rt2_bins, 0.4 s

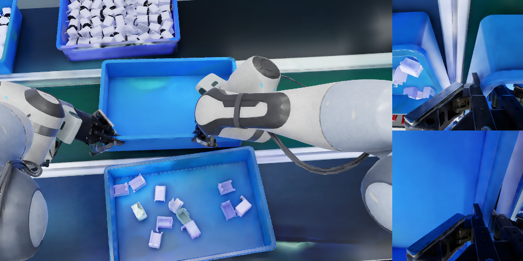R 508 -6 97, -2 43 -90, -100 -2 2, 12. L 514 208 100, -2 -65 -76, 100 0 -3, 12. Camera 51 31 1081, 44 -4 -90, -8 -100 0

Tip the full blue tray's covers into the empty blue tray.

0 124 128 115 127 130 128 255 124 128 115 127 129 127 255
